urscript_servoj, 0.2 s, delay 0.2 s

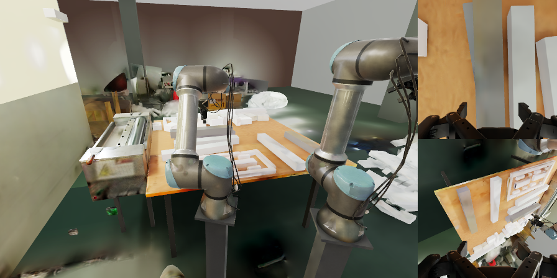R joints 16 -89 79 -44 -50 -98, 393 -494 432, 50 61 -61, -35 79 51, 88. L joints 99 -54 68 -103 -90 -105, 703 473 153, 0 0 -100, -92 -40 0, 88. Camera -648 123 597, 90 21 -39, 22 -98 -1
servoj([0.2801, -1.5465, 1.3750, -0.7684, -0.8665, -1.7164]) # right
rq_move(0) # right
servoj([1.7198, -0.9487, 1.1813, -1.8026, -1.5695, -1.8367]) # left
rq_move(0) # left

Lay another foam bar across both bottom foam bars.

servoj([1.7366, -0.9472, 1.1713, -1.7941, -1.5696, -1.8552]) # left
